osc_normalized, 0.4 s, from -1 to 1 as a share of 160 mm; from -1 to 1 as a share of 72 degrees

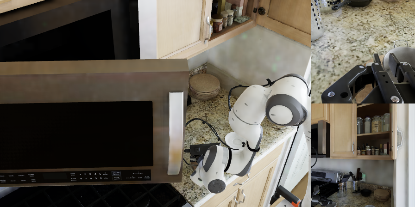R 534 109 83, 79 -46 -41, -49 -87 2, 22. Camera -309 922 1353, 64 -42 -65, -55 -83 0

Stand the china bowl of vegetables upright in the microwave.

[-0.007, 0.000, 0.007, 0.000, 0.000, 0.000, 0.52]
